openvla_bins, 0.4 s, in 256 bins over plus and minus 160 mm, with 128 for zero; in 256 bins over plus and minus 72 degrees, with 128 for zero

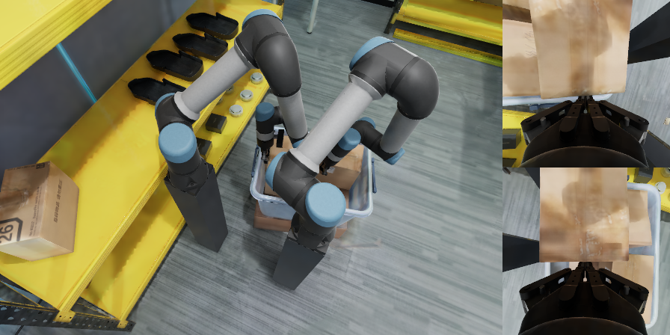R 311 6 1371, -21 41 89, 18 -88 44, 1. L 69 -35 1393, 6 67 74, -17 74 -65, 1. Camera 1076, 0 -50 -87

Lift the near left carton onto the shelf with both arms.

128 104 86 128 126 129 0 128 103 86 128 128 128 0
